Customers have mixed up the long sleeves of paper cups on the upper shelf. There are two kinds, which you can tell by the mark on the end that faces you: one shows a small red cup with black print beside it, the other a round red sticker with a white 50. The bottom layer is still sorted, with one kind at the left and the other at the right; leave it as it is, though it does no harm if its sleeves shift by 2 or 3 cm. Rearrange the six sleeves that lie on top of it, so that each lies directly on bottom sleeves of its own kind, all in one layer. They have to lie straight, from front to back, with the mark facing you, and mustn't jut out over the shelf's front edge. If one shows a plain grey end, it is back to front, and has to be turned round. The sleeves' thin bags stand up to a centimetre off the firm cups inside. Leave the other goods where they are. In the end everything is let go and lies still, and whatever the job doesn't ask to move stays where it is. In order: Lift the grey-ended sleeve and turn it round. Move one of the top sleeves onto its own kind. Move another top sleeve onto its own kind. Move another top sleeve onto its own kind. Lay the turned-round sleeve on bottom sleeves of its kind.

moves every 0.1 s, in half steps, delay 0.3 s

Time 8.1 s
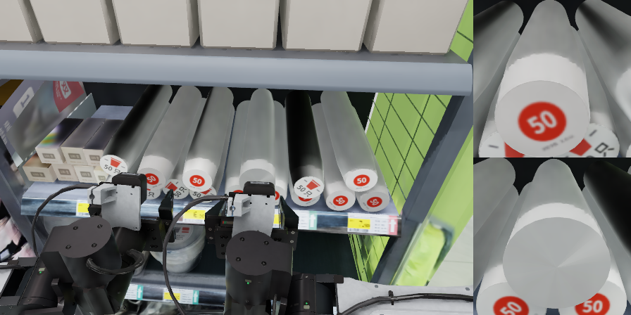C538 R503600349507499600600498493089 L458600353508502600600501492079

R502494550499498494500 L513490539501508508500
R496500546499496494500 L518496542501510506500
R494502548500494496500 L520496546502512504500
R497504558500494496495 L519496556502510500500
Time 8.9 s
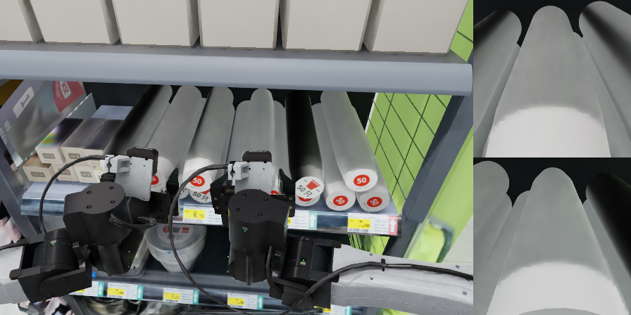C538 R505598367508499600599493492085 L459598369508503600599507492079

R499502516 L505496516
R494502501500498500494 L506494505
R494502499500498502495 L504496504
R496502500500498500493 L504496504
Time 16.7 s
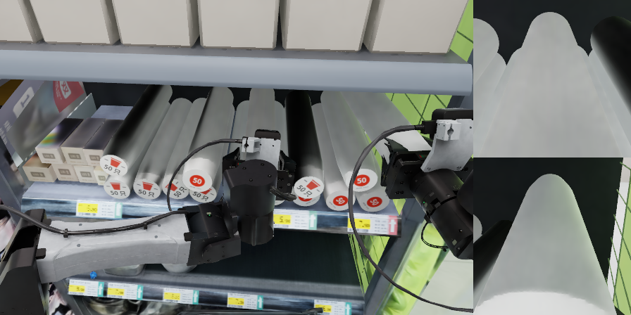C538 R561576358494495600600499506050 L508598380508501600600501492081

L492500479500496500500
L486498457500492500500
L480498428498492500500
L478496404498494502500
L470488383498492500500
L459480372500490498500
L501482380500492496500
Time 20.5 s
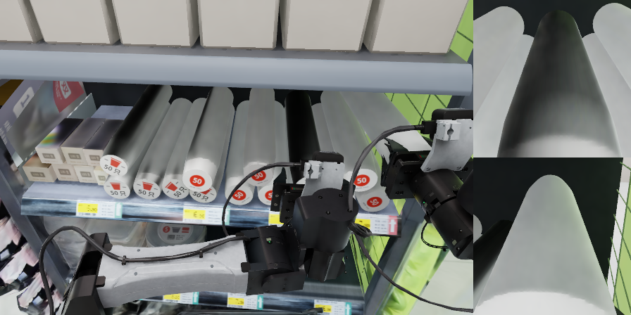C538 R561576358494495600600499506050 L529599367505502600600501495083

L512502503500508500494
L512502501500508500500
L510500501498506500494
L510500503
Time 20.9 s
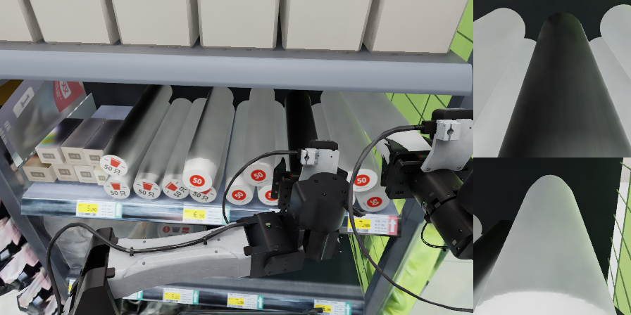C538 R561576358494495600600499506050 L529599373504502600600501495076

L510500503500506498460
L508502503500506496460
L508504503500504496480
L506504503500504498481
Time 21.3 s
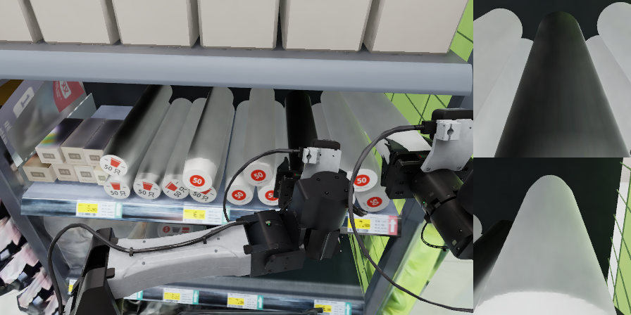C538 R561576358494495600600499506050 L529599373505503600600503495061

L506504503500504498482
L504504500500504498482
L504478500
L502450498502502500490
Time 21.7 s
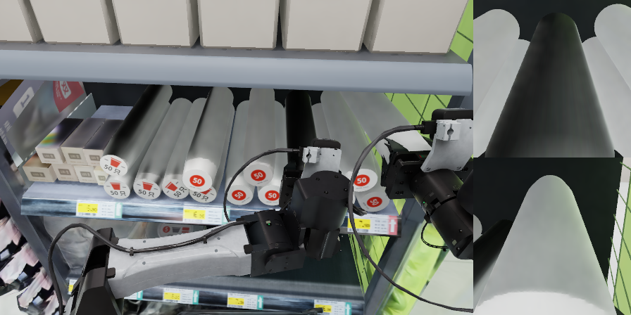C538 R561576358494495600600499506050 L530599374506502600600502494050

L501412486508500499490
L494380473512500495490
L486380457514500497490
L479392446514498499490
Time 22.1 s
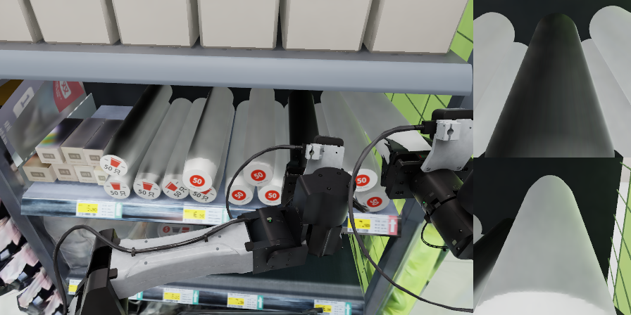C538 R561576358494495600600499506050 L532596374507502600600502493050

L484432450508498505490
L491464463503500510490
L494482479501500508490
L495486488
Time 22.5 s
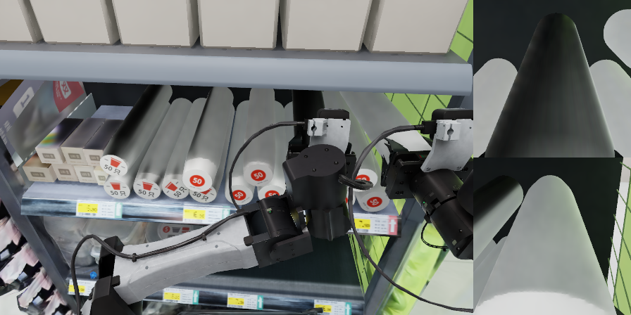C538 R561576358494495600600499506050 L530580370507494600600497493050

L495488488
L495486488
L495488488
L497488488
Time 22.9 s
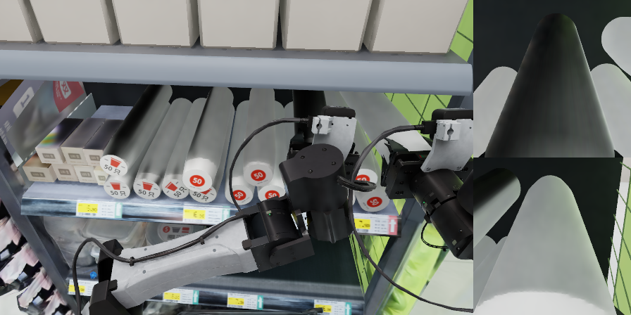C538 R561576358494495600600499506050 L530580369507494600600501494050

L497488492
L494490495
L492488499
L492490499
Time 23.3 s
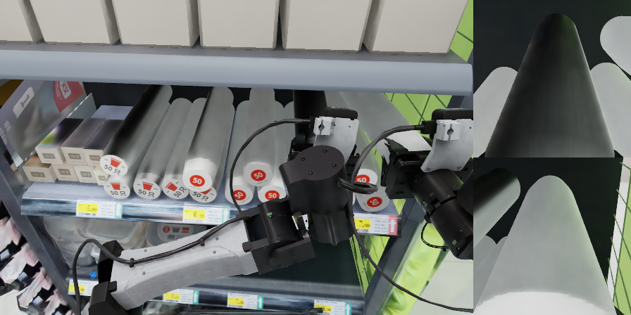C538 R561576358494495600600499506050 L530579368507494600600502493050

L492490499
L494490499
L494490499
L494490499
L494490499
L494490499
L494492499
L494492499
L494492499
L494492499
L494492499
L496496500
hold
L502504500
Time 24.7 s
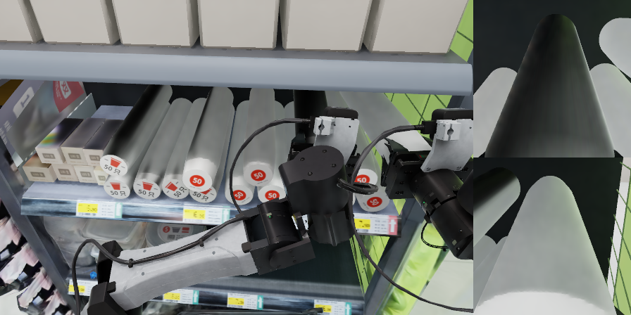C538 R561576358494495600600499506050 L530578367507494600600502493050

L506508503
L506508503
L506508503
L480504502500500498490
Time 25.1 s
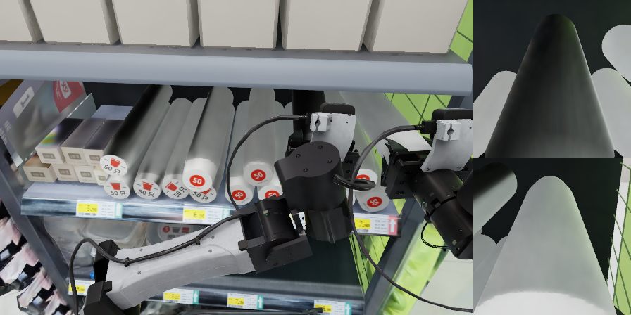C538 R561576358494495600600499506050 L529577367507493600600501493050

L453502506501502492490
L401498509498504496490
L357484509498504496490
L324472519499504490490
L315472524499502486490
L323484523497504488490
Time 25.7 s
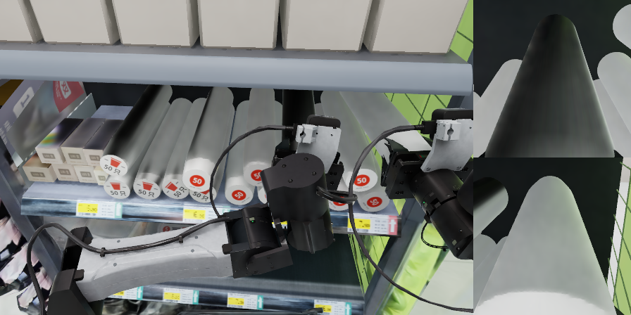C538 R561576358494495600600499506050 L518582366509496599599506491050

L339502522497508494490
L352512521496510496490
L358516522496510498490
L397538529499506494490
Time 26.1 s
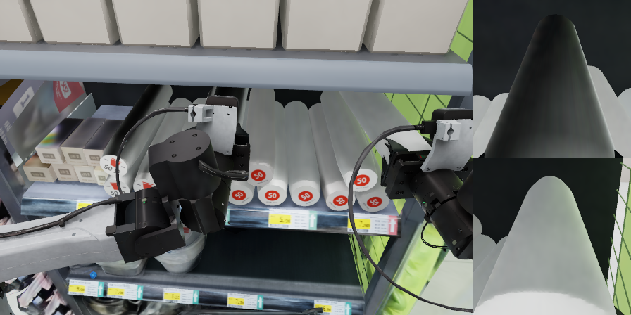C538 R561576358494495600600499506050 L483576369508496600600501492050

L438560539499504492490
L494588550496504500490
L527602559493508507490
L531588561491504509490
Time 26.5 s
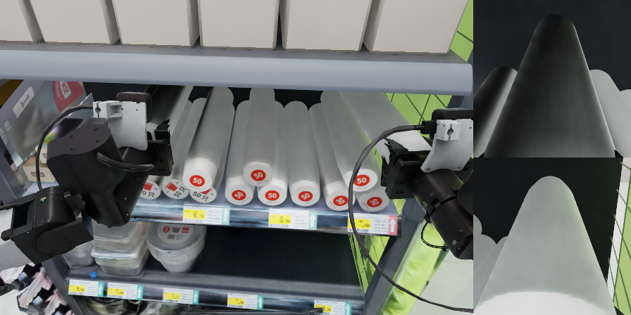C538 R561576358494495600600499506050 L457578372507495600600496493050

L522574564491500507490
L520564550492498505490
L517562534492496505490
L516546523493498505490
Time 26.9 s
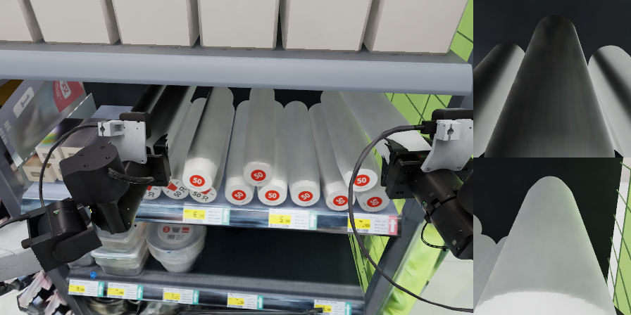C538 R561576358494495600600499506050 L457589379508498600600498492050

L512532519496498504490
L511522517
L509522517
L509522517496496504490
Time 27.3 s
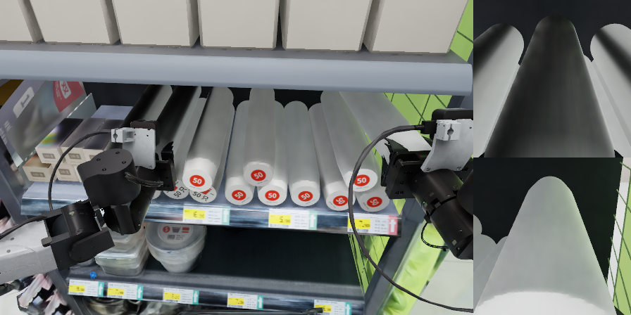C538 R561576358494495600600499506050 L458595382508500600600500492050

L509522517496496504490
L507518515
L501510510
L498500504
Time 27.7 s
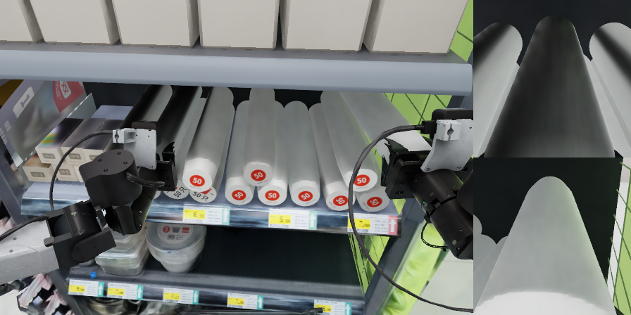C538 R561576358494495600600499506050 L459597383508501600600500492050

hold
hold
hold
L500498500500498500520
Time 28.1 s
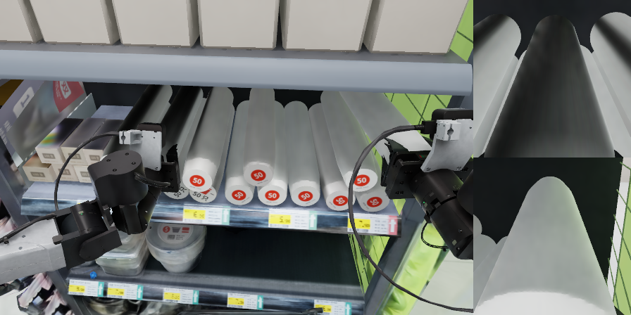C538 R561576358494495600600499506050 L459598384507502600600501493050

L500498500500500500520
L500498500500500500514
hold
hold
hold
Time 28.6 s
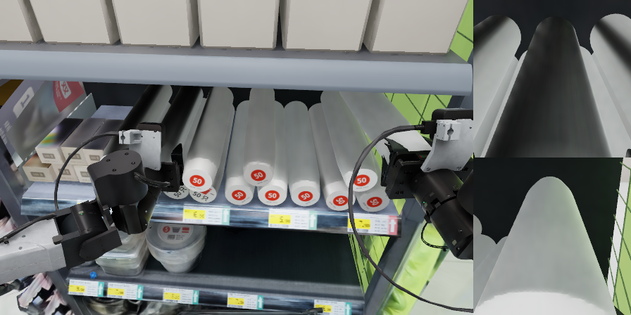C538 R561576358494495600600499506050 L459598384507502600600500493068

L492500479500496500500
L484498456500490500500
L476498430500490500500
L472500409498490502500
L463510392498488504500
L460516382496484504500
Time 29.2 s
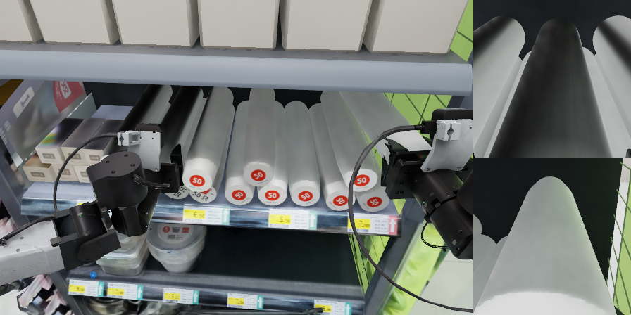C538 R561576358494495600600499506050 L459597381505501600600499495068

L506522386496492502508
L552522392498498498508
L604534419498502504515
L632546439497504516512
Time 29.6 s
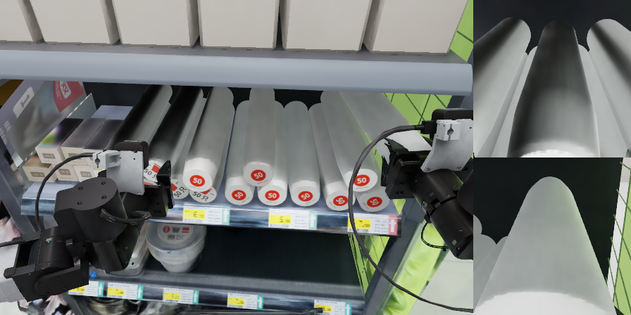C538 R561576358494495600600499506050 L457594363506501600600497494069

L596532480499500516508
L551514511499496506500
L511496515
L501492510
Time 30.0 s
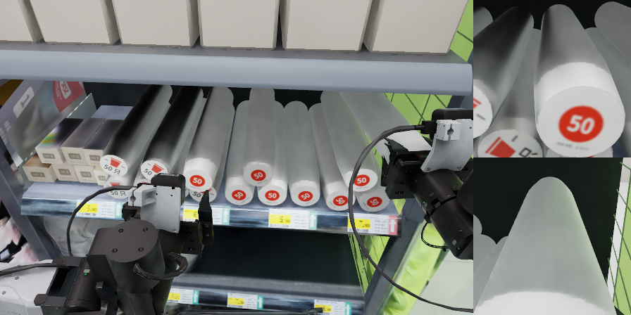C538 R561576358494495600600499506050 L479600350510502599599502490087

hold
hold
hold
hold
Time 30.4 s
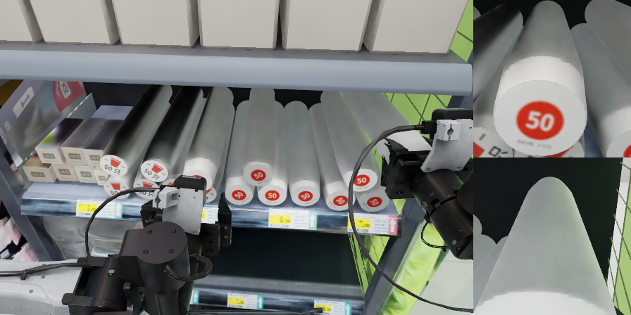C538 R561576358494495600600499506050 L480599351508502600600501492088

hold
hold
hold
hold
L503492516500502500500
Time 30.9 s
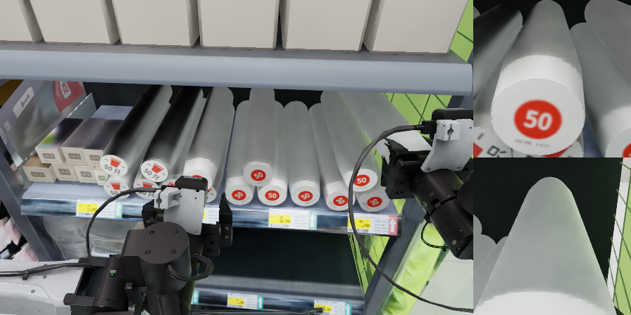C538 R561576358494495600600499506050 L480600351508502600600501492088

L505486535500504500500
L506486543
L510492541500508502500
L518500542500510504500
L522504546500512504500
L521506556500512504495
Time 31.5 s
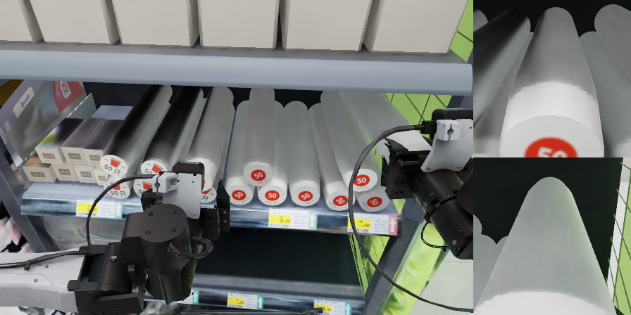C538 R561576358494495600600499506050 L479597358506502600600499494088

L519506562500510504495
L513502561500508504494
L509502557500504502500
L509500535500506502494
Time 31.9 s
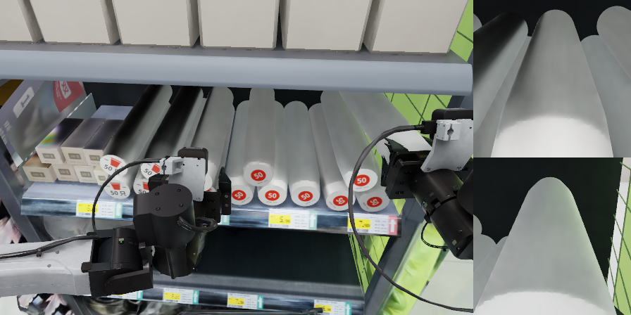C538 R561576358494495600600499506050 L479597367506502600600500494085

L511502515500506502500
L512500503500508502494
L510500501500506502500
L508500503500504502495
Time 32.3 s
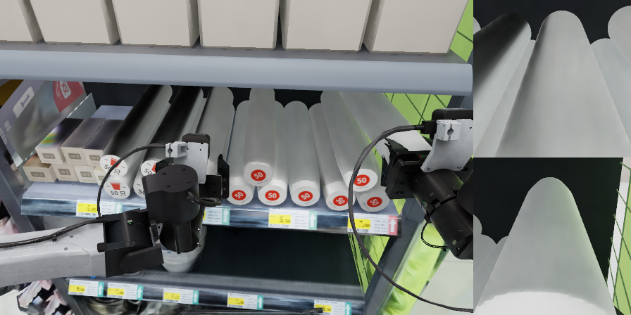C538 R561576358494495600600499506050 L479598376505502600600500495078

L508500503
L506502503500504502460
L506502501500504502460
L504502500500502502479
